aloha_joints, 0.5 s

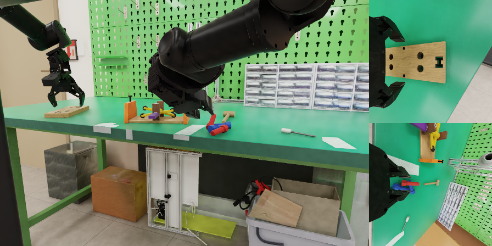R joints -13 -48 66 -118 -53 18 -71, 409 -182 62, 86 -16 -49, 0 -95 32, 39. L joints -68 49 -99 -42 -54 -45 -25, 515 493 21, 21 10 -97, -44 90 0, 108. Camera -280 -426 172, 90 40 -19, 41 -91 0
[-1.189, 0.847, -1.720, -0.740, -0.937, -0.789, -0.438, 1.00, -0.225, -0.841, 1.144, -2.065, -0.920, 0.307, -1.235, 0.36]

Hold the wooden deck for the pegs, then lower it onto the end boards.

[-1.161, 0.774, -1.741, -0.622, -0.964, -0.787, -0.365, 1.00, -0.225, -0.841, 1.144, -2.065, -0.920, 0.307, -1.235, 0.37]
